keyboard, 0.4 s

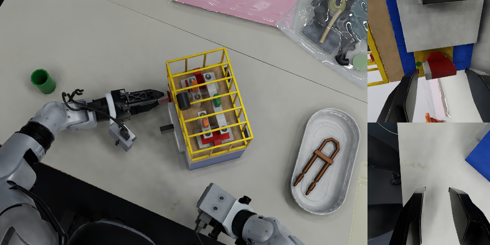R 43 878 65, -57 74 34, 52 0 86, 24. L -56 890 285, 95 19 26, -20 98 -2, 49. Camera 940, 0 97 26, 100 0 0

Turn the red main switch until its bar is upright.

L> a23 r4 s6
